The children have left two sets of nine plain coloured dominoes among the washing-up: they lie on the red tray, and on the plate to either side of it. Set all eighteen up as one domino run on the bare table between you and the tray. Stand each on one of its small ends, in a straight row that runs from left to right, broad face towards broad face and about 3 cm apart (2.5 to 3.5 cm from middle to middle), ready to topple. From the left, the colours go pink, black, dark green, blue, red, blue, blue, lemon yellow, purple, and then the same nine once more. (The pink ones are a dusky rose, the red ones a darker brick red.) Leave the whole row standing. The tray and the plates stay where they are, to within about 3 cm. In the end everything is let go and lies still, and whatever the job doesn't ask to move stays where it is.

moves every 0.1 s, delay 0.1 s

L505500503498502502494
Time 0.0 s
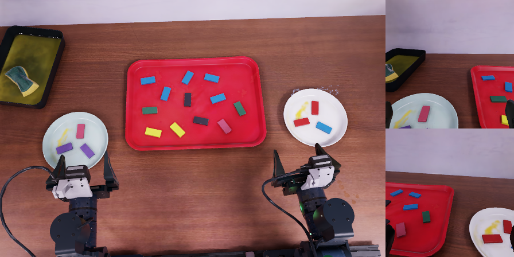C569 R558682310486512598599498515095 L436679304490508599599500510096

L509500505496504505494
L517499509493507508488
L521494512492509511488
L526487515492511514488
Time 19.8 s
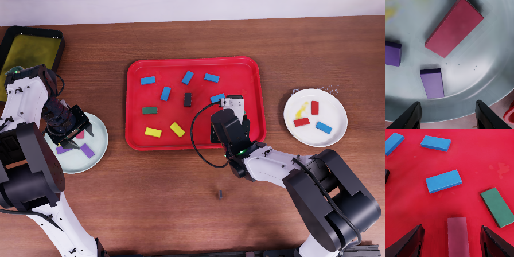C569 R520715345495564577600505502045 L423714324526595481573493568046

R503505497 L489505499496497501500
R503502497 L490502499498497502500
R502500498 L491500499499498502500
R502498498 L492499499499498502500
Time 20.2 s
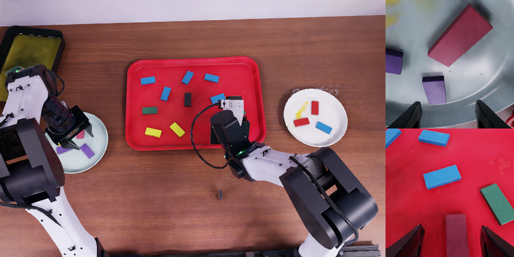C569 R521717344496565576600504502045 L423715324527594479573494568046

R502498498 L492499499499498502500
R502498498 L492499499499498502500
R502499498 L493500498
R501498498 L496500499
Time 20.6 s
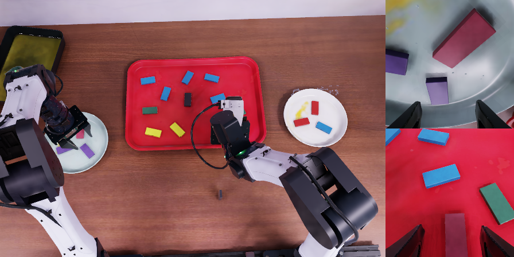C569 R521717344496565576600502503045 L421715324526594479572496569046

R501497499 L498500499
R500496500
R499496501
R499495501
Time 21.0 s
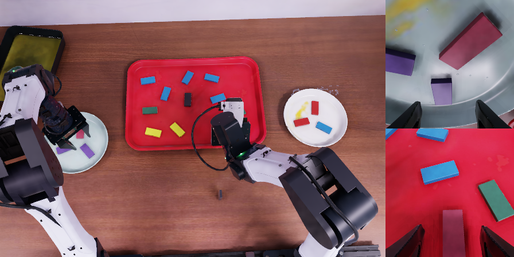C569 R521717344496565576600502504045 L420715323526594478572496569046

R499496501
R499496501
R500497501
R500498500
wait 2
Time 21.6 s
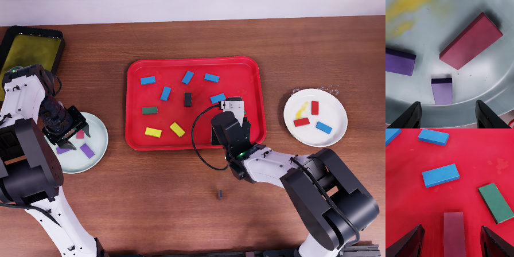C569 R521717344496564576600502504045 L420715323526594478572496570046

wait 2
R501508498498498499500
R503516495496497498500
R503521494495497497500
R503524494494498497500
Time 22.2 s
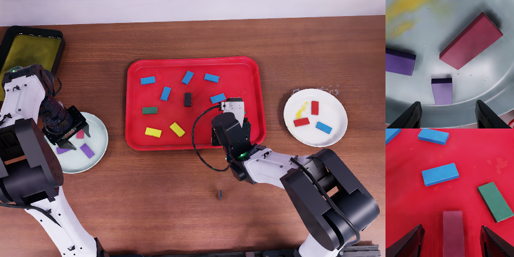C569 R522717343496564576600501504045 L420715323526594478572496570046

R503523495494498497500
R503521496494498498500
R502517496495498499500
R501516496495498499500
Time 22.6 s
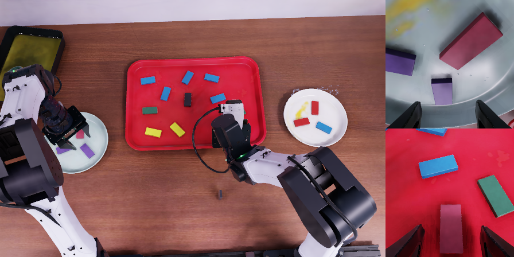C569 R522719343496566575600500505045 L420715323526594478572496570046

R501516496495498499494
R501516497496499499494
R501515497496499499488
R501512497496499499488
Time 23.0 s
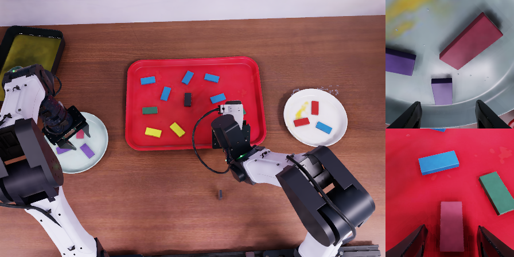C569 R522722342496567574600499506035 L420715323526594478572496570046

R500505499498499500488
R500502500499500500488
R500493502501500501488
R499484505504500502489
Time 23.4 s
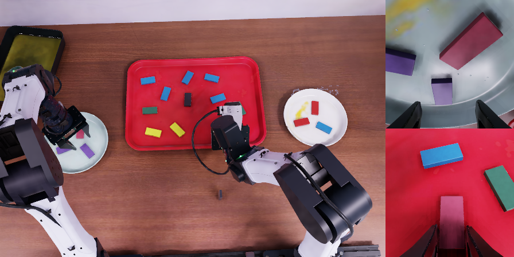C569 R521722342495568573600500507019 L420715323526594478572496570046

R499478504505500503490
R500472503506500504494
R499467500503497500494
R498466496499494496494
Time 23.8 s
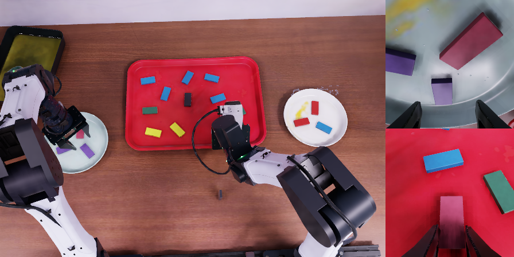C569 R521719341494567574600500508019 L420715323526594478572496570046

R494464494496490492504
R487458497496487491500
R482454498497485490500
R480456495497484490500
